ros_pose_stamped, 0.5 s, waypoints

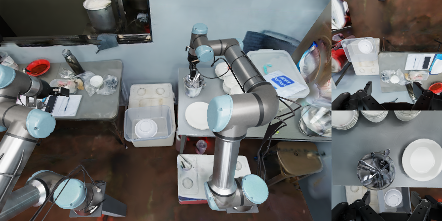R 672 -188 235, 0 5 -100, -100 4 0, 87. L 382 461 424, 48 2 -88, 1 100 3, 88. Camera -133 -27 1054, 55 0 -84, -2 -100 -2
right_pose: {position: {x: 0.6720, y: -0.1884, z: 0.2345}, orientation: {x: -0.691, y: 0.722, z: 0.016, w: 0.017}}
right_gripper: {position: 0.0874}
left_pose: {position: {x: 0.3817, y: 0.4607, z: 0.4239}, orientation: {x: 0.006, y: 0.969, z: 0.012, w: 0.246}}
left_gripper: {position: 0.0876}

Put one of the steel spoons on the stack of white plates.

right_pose: {position: {x: 0.6996, y: -0.1614, z: 0.1817}, orientation: {x: -0.749, y: 0.663, z: 0.002, w: 0.000}}
